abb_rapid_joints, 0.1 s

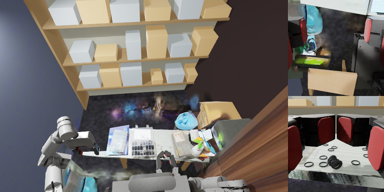R joints -81 104 101 51 -17 -136 -27, 373 -148 64, 100 3 9, 3 -100 -1, 2. L joints -148 -62 126 -112 -73 133 -65, 376 428 144, -1 0 -100, -4 -100 0, 106. Camera -47 22 1266, 65 -3 -76, -7 -100 -2
T_ROB_R: MoveAbsJ [-81.4,103.5,101.0,51.2,-17.4,-136.1,-26.8], vmax, fine, tool0;
T_ROB_R: g_MoveTo 2.3;
T_ROB_L: MoveAbsJ [-148.0,-62.4,126.1,-112.5,-72.5,133.3,-64.8], vmax, fine, tool0;
T_ROB_L: g_MoveTo 106.0;

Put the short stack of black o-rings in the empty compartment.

T_ROB_R: MoveAbsJ [-81.6,103.3,100.8,51.4,-17.5,-136.3,-26.6], vmax, fine, tool0;
T_ROB_R: g_MoveTo 2.1;
